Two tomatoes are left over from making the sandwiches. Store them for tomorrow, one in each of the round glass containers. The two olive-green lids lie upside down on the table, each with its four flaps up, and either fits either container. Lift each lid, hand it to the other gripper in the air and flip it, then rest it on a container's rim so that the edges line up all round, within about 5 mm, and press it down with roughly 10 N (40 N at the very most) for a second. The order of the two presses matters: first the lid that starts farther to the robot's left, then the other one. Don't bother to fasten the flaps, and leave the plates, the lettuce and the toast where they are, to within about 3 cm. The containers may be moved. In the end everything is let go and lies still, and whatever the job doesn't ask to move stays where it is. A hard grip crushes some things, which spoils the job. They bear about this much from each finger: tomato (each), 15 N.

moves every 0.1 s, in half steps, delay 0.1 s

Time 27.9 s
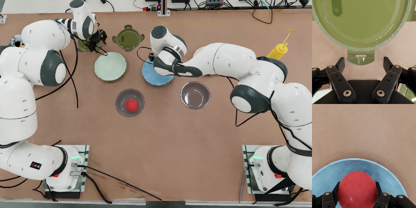C571 R498756400504599513597500474063e579647316 L400758434500600500565500576077e390633330

R504498496
R504498496
R504498496
R504498496
R504498496
R504498496
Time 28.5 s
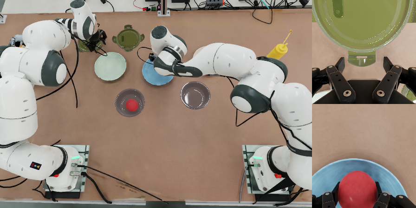C571 R498756400503599514597500474063e579647316 L400759434499600500565500576077e390633330

R502498496
hold
hold
hold
hold
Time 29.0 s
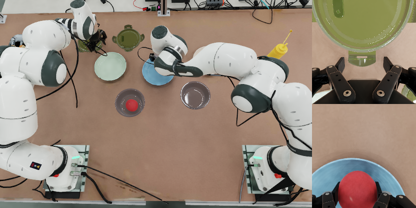C571 R498756399504599513597500474063e579646316 L400759434499600500565500576077e390633331

hold
hold
L502500500
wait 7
L500518500
L500522500
L500524500
L502522502
L502518506
L504516508
L504514510
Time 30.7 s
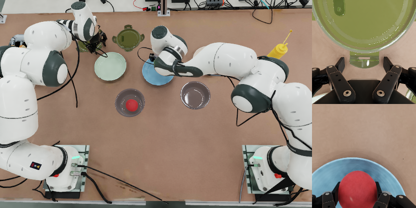C571 R498756399504599513597500474063e579646316 L399761433499600499565502576077e390635331

L504514510
L504516510
L504516508
L504520508
L504520508
L504522508
L504522508
L504522508
L504524508
L504524508
L504524508
L500500500500500500500
L500500500
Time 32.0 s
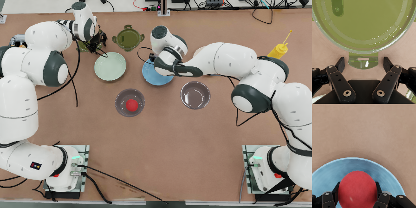C571 R498756399504599513597500474063e579646316 L399762433499600499565501576078e390635331

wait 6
R500500500500502500506 L498494498
R500500500500502500506 L498488498
R500500500500502500505 L498488498
R500502500500500500493 L496482498
R500504500500500500493 L496476496
